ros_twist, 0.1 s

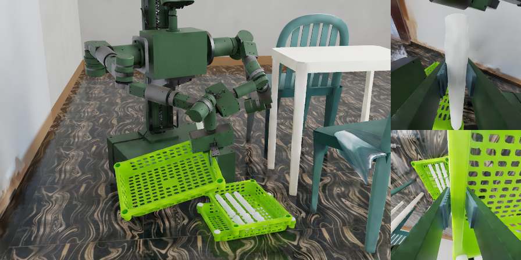R 576 -116 424, -28 25 -93, -29 -94 -16, 19. L 501 -156 603, -17 -93 -32, -96 9 26, 22. Camera 1907 -905 1111, -83 44 -34, 47 88 0

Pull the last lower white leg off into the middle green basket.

right_twist: {linear: {x: -0.002, y: -0.005, z: -0.003}, angular: {x: -0.01, y: 0.02, z: -0.04}}
right_gripper: {position: 0.000}
left_twist: {linear: {x: -0.008, y: -0.004, z: 0.041}, angular: {x: 0.29, y: -0.38, z: 0.55}}
left_gripper: {position: 0.000}
